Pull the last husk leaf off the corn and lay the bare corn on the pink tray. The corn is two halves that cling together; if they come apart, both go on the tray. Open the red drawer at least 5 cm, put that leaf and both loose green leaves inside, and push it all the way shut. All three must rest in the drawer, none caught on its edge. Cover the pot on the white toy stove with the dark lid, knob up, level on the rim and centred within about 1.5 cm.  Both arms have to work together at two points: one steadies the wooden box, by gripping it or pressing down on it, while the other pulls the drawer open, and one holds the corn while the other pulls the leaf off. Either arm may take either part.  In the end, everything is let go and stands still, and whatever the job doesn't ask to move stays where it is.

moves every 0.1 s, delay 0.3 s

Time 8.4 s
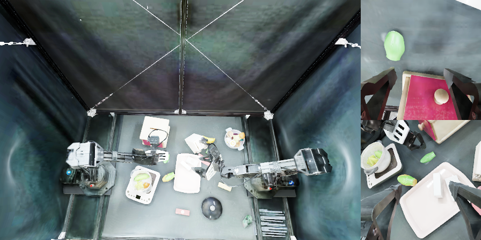C564 R522765316423554534558537573069 L469800338508591542400507503069

hold
L501500500499494500500
L504498499498488499500
L507497498497481498500
L510497498497479498500
L510498497497478498500
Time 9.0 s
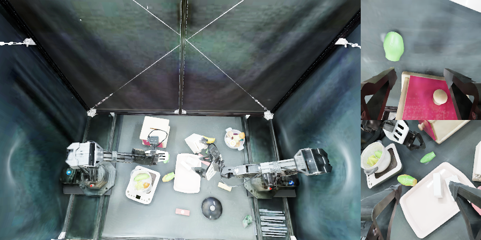C564 R522765316423554534558537573069 L469800338506591541400508497069

L510498497497477498500
L510498496497477499500
L510497497498477499500
L509498497498478499500
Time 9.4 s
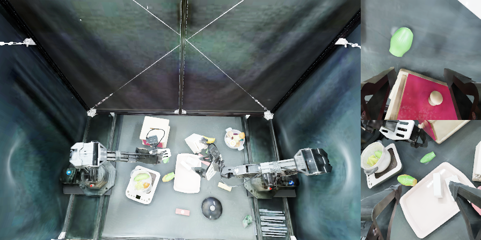C564 R522765316423554534558537573069 L472799337498593538405510471069

L510497497498478499500
L510497497497477499500
L510497497497477499500
L510498497498477500500
